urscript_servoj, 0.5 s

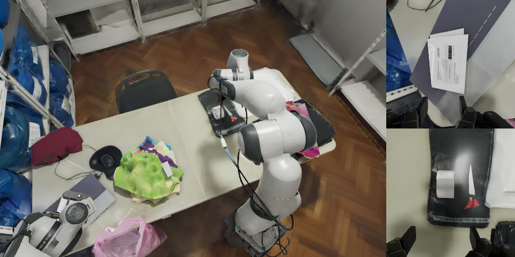R joints -11 14 -20 -111 7 124 -20, 526 -614 233, 1 2 -100, -26 -97 -2, 80. L joints 14 1 -12 -146 68 156 -16, 517 362 165, 37 38 -85, -60 -60 -53, 49. Camera 65 -8 1217, 39 -31 -87, -62 -79 0
servoj([-0.1856, 0.2451, -0.3495, -1.9426, 0.1243, 2.1668, -0.3463]) # right
rq_move(25) # right
servoj([0.2403, 0.0156, -0.2143, -2.5416, 1.1885, 2.7251, -0.2732]) # left
rq_move(113) # left

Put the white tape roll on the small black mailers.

servoj([-0.1707, 0.2359, -0.3573, -1.9567, 0.1023, 2.1659, -0.3112]) # right
rq_move(27) # right
rq_move(112) # left
